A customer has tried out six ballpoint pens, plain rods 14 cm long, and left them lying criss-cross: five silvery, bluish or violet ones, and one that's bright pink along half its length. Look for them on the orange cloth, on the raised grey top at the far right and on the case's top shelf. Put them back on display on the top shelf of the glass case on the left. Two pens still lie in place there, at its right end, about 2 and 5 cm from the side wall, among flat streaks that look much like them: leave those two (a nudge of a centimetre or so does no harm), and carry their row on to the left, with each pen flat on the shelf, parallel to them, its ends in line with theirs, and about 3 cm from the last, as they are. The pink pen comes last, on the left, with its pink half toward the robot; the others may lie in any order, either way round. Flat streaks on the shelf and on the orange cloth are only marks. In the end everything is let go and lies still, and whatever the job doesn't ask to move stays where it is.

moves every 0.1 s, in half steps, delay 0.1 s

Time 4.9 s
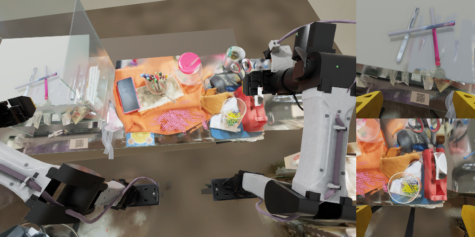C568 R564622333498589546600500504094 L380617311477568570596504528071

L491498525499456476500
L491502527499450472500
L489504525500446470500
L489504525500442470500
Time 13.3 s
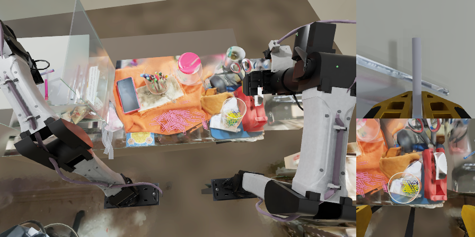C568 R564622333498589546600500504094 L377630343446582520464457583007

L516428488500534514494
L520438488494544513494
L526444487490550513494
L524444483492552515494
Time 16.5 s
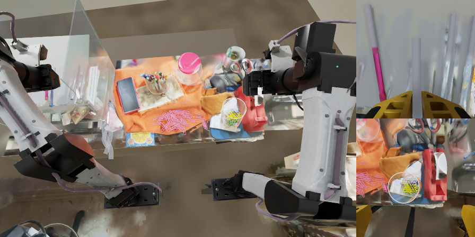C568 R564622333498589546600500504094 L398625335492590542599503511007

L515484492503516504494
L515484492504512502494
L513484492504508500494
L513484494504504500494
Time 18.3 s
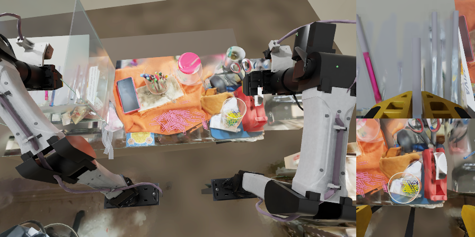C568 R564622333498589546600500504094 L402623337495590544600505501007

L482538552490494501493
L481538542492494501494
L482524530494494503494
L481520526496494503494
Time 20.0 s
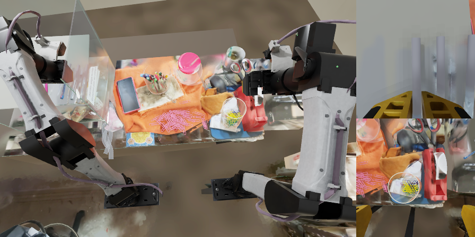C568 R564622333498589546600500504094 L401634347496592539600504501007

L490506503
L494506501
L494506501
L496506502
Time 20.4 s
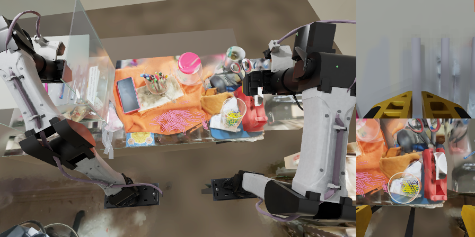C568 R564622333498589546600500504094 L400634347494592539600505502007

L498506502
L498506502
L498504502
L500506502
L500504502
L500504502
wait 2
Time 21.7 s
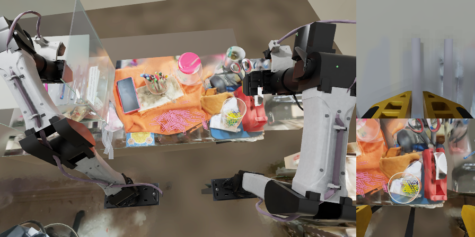C568 R564622333498589546600500504094 L399635347494592538600505503012

hold
L500496500
L500496500
L500496500
L500474500505500505500
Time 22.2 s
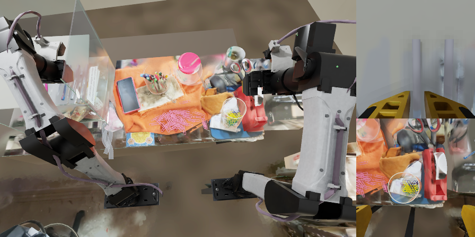C568 R564622333498589546600500504094 L399635347495592538600505503013

L500454500513500508500
L500438500517500510500
L502428498521500513500
L498420496523500513500
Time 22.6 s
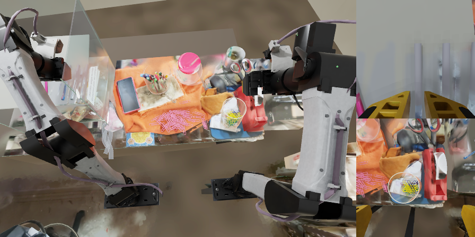C568 R564622333498589546600500504094 L399631348492591541600507503013

L497420490525502511500
L475428475525504509500
L456438462528508505500
L435446454528508503500
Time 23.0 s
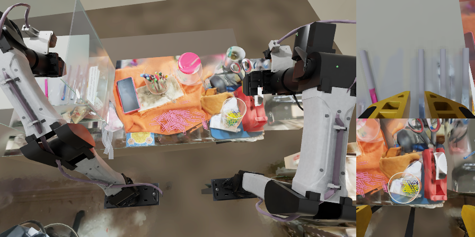C568 R564622333498589546600500504094 L395624347490586549599510504013

L435454452528512503500
L449460460528516503500
L454462464528518505500
L464468467526518505540
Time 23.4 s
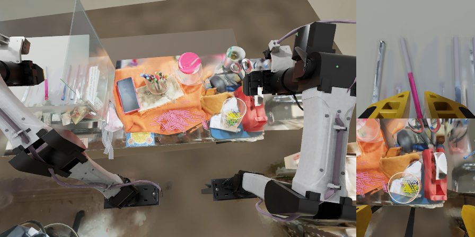C568 R564622333498589546600500504094 L384622340490582557599509505013

L469472472524516505540
L484478480518514504535
L490482483516512502518
L490486485514512502508
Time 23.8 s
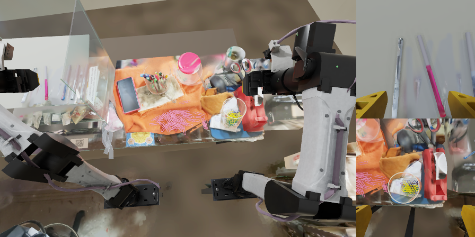C568 R564622333498589546600500504094 L377620336491576564600510502065

L486488482514510502500
L492490487510508503500
L493494491510508501500
L493496493510508501500
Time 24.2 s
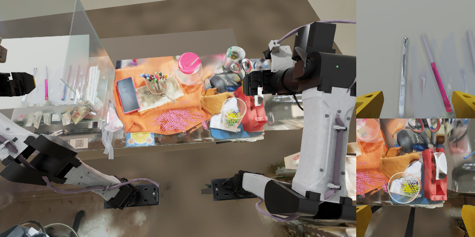C568 R564622333498589546600500504094 L375619334493574567599510500069

L487498488510506501500
L489500489508506499500
L491502491508506499500
L491504493508506499500
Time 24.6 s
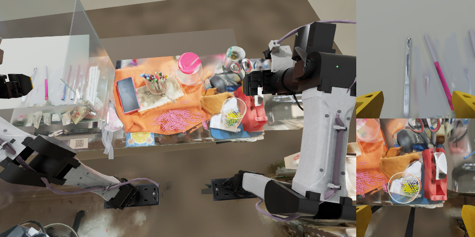C568 R564622333498589546600500504094 L373618333493571570599511499069

L495504493506506499500
L497504494504506498500
L498504496504504498500
L498504496
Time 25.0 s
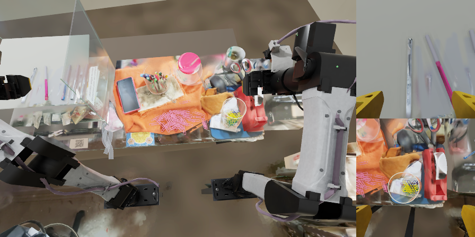C568 R564622333498589546600500504094 L372618333494571571599511498069

L498504496
L498506496
L498502496
hold
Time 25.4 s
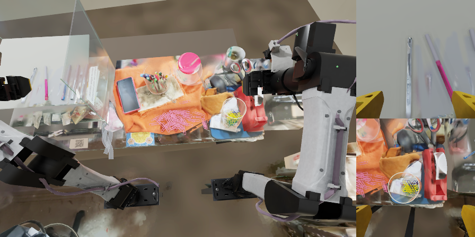C568 R564622333498589546600500504094 L372620332495570571600510497069

L502494498
L502496500
L502496498
L502494498
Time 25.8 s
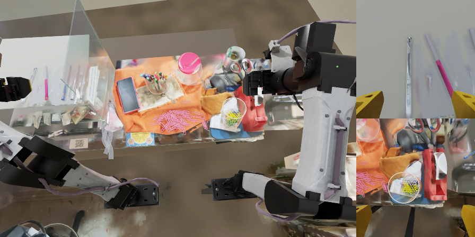C568 R564622333498589546600500504094 L372620333496570572600509497069

L502492498
L502492498
L502492498
L496506503498500500460
L487518508497500496460
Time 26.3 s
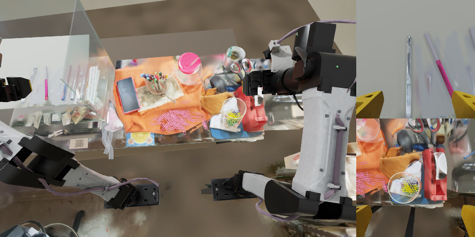C568 R564622333498589546600500504094 L372620333496570571600509497058

L480536512497498496475
L474554515495498493493
L476570513493498489500
L483572510492498487500
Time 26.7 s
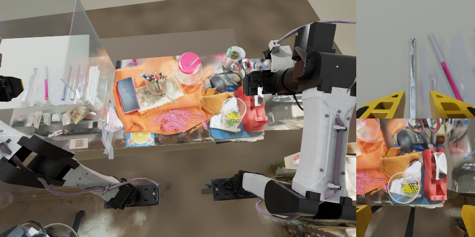C568 R564622333498589546600500504094 L370623334495569572599510497023

L485562508492498487500
L487556506493498489500
L487554506493498491500
L491554505493498491500
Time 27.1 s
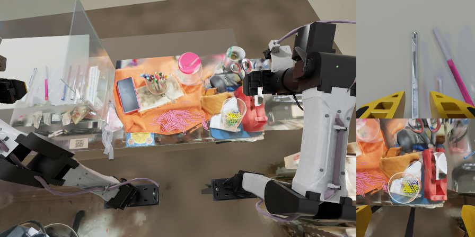C568 R564622333498589546600500504094 L369628335497570571600508497023

L491540505495498493500
L494538503495498493500
L494536503497498494500
L496536502495498493500
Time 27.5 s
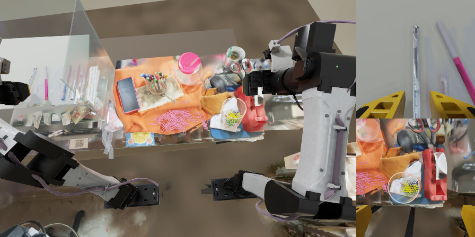C568 R564622333498589546600500504094 L368632335497571570600507497023

L498530500497498494500
L498526502
L500522500
L500512500
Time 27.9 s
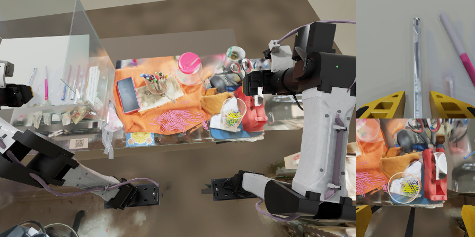C568 R564622333498589546600500504094 L367636335499572570600505496023

L500508500
L500508500
L500508498
L500508500
L500508498
L500508498
L500508498
L500506500
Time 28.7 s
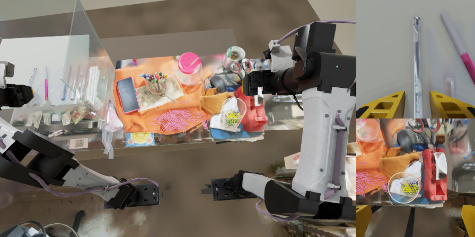C568 R564622333498589546600500504094 L367636335499571570600505497023

L500506500
L500506500
L500506498
L500506500496500500476
L500506500496500500476
L500506500498500500493
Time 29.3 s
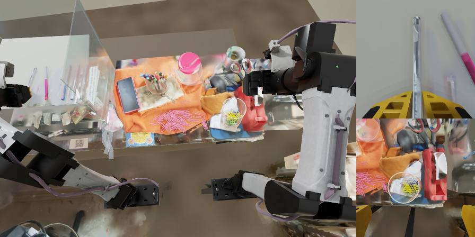C568 R564622333498589546600500504094 L367636335498571570600505497008

L498506500498500500493
L500506500498500500493
L500484500502500504493
L498462500505500511493
L496442500508500517493
L496422500511500522493
L500408502515500524493
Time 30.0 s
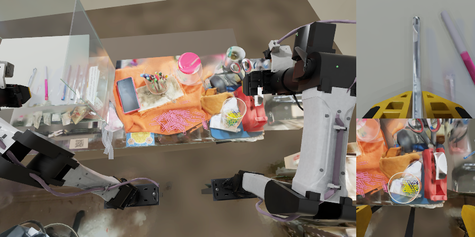C568 R564622333498589546600500504094 L367635335497572569600506498008

L506400503517500524492
L531406492514498516492
L555414480511496509492
L574428475507496505492
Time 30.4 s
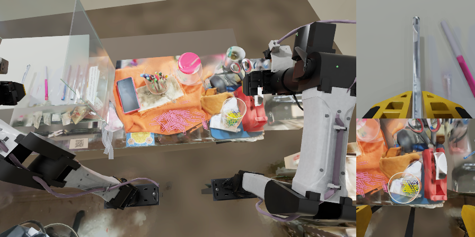C568 R564622333498589546600500504094 L368628333492571570599511500008

L582450474504498500492
L577468477500500496492
L569478480501498494492
L560482483502498496492
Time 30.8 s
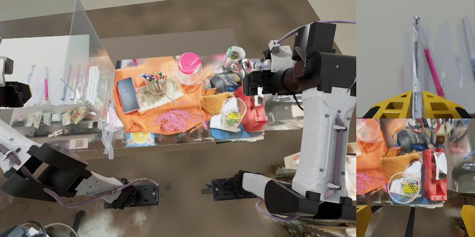C568 R564622333498589546600500504094 L380624328492573568600508503008

L556480487504498498492
L541474491
L535476496506502503492
L532480498506502503492
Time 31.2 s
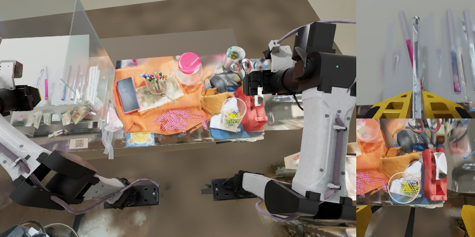C568 R564622333498589546600500504094 L386624325493574567600505505008

L532482498506502503492
L526478499508502503492
L524476501509502505492
L524480503510502503492
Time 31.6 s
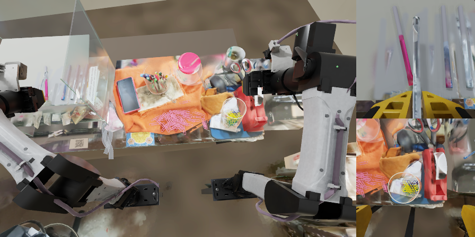C568 R564622333498589546600500504094 L389625324494575566600504506008

L524480503510502503492
L522480505509502505492
L521480507509502505492
L517478508509504505492
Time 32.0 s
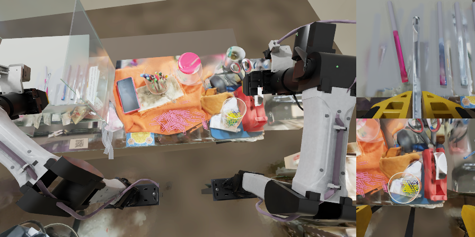C568 R564622333498589546600500504094 L392626323494576565600502507008

L513476508509504507492
L509476507511504507492
L509476509511504507492
L511474507511504507492
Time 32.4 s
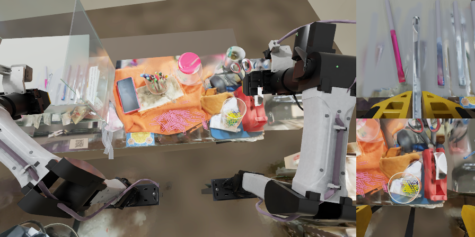C568 R564622333498589546600500504094 L392627323494576565600502507008

L511472507509504505492
L511476505507504505492
L507484507506504503492
L503488506
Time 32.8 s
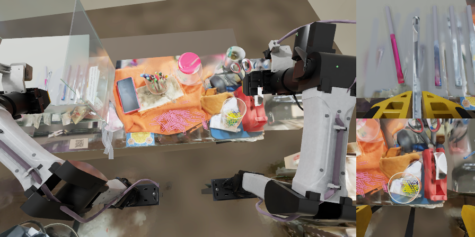C568 R564622333498589546600500504094 L393625323493574567600504506008

L500490504
L500492504
L498492504
L498494502
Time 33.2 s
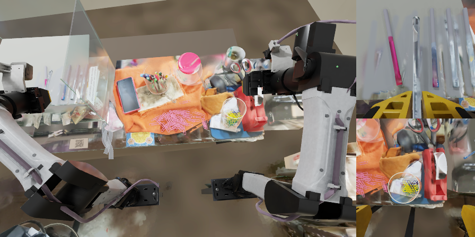C568 R564622333498589546600500504094 L393624324494573568600504505008

L498494502
hold
hold
hold
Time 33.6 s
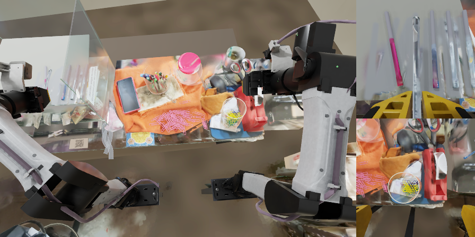C568 R564622333498589546600500504094 L393623324493573568600505505008

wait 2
L498506516
L498512530
L497524542
L493538543497496496492
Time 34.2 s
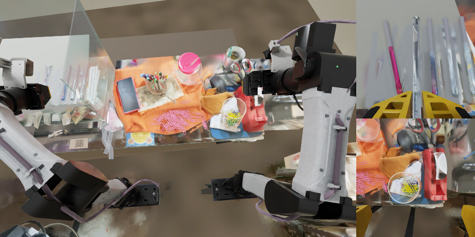C568 R564622333498589546600500504094 L394622329493570571600508502008

L489552539493494493492
L488562531489492489492
L492564517487492488492
L491566511485492488492
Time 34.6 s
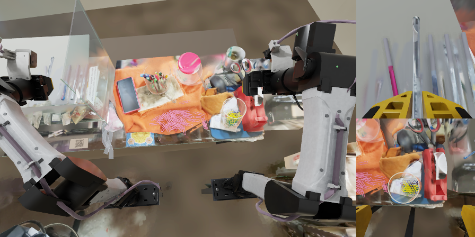C568 R564622333498589546600500504094 L393623336492568573600509502008

L493564507487494490492
L493562507487494490492
L494564503487494490492
L494564501487494490492
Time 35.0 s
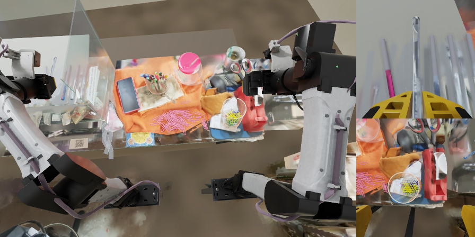C568 R564622333498589546600500504094 L393626337492568573600509503008

L494562497487494490492
L496560498487494490492
L495558495489496493492
L497554496489496493492
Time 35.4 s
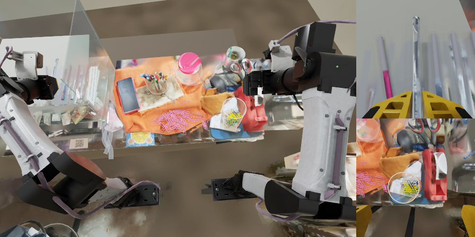C568 R564622333498589546600500504094 L393629338492568573600508503008

L497548494489496493492
L497542494489496493492
L497542494489496493492
L497542494489496493492
L497542494489496493492
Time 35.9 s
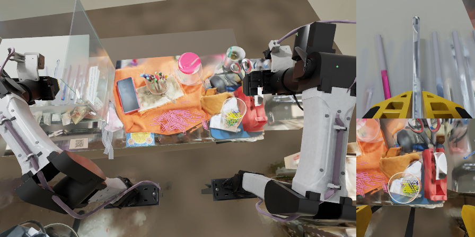C568 R564622333498589546600500504094 L393630338492569572600508503008

L497536496491496493492
L497526496493496495492
L498512498
L498504498
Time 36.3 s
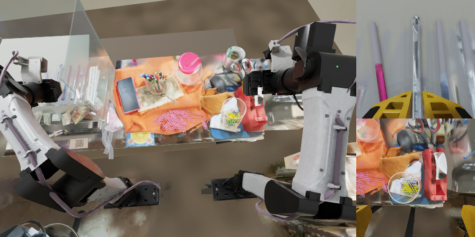C568 R564622333498589546600500504094 L392635338493572569600505505008

hold
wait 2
L502502500500500500514
L502500500500500500505
hold
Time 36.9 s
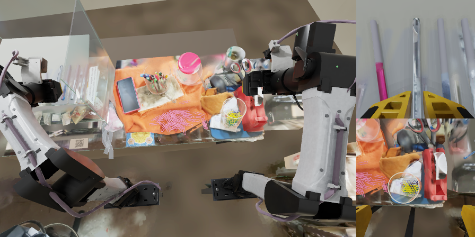C568 R564622333498589546600500504094 L392635337493572569600505505016

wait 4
L500476500505500505500
L500456500509500509500
L500436500514500514500
L498414500518500518500
L498400500520500519500
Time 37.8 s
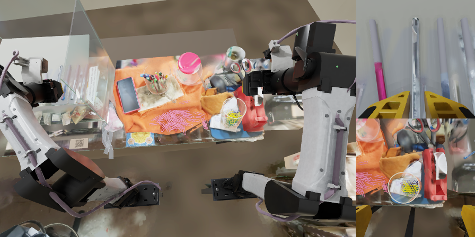C568 R564622333498589546600500504094 L392634338492572569600505505013

L498396500518498518500
L490416497505490509500
L482436498496482502500
L477456503496484502500
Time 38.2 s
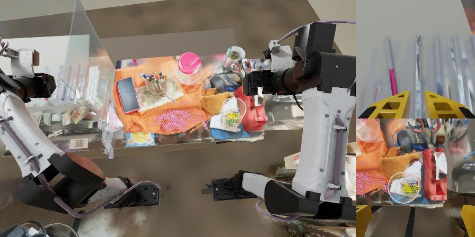C568 R564622333498589546600500504094 L392622337487569571599510509013

L473480507490482499500
L473488503488482497500
L475480505492484499500
L475478503494482499500
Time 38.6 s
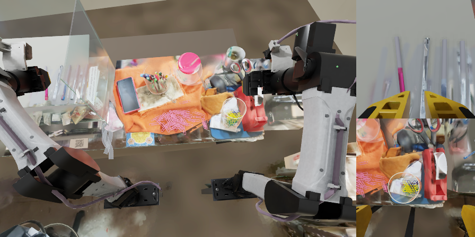C568 R564622333498589546600500504094 L390622337485575565599507515013

L475478503492482499500
L480482502496486500500
L480484502496486502540
L484484500496488500540
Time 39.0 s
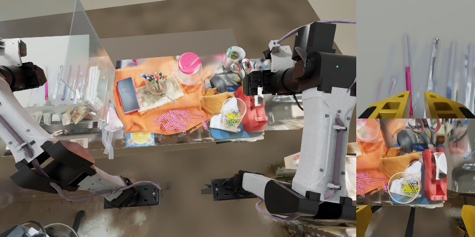C568 R564622333498589546600500504094 L387621337482579559597505523034

L486484502496488500535
L488486503498490502518
L490488503500494502508
L492486501
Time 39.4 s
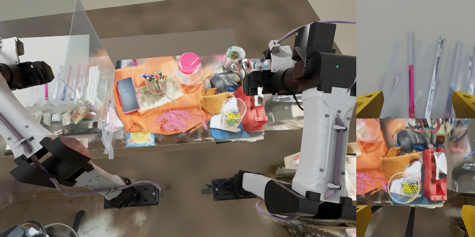C568 R564622333498589546600500504094 L386621337481581555596504527069

L494486501
L494486501
L494486501
L496490500
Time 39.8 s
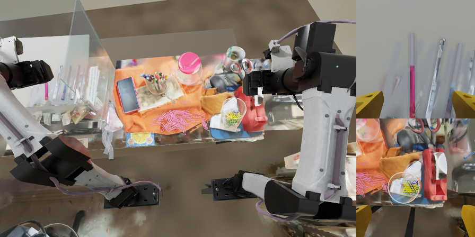C568 R564622333498589546600500504094 L386620338480581556596504527069

L496494500
hold
hold
hold
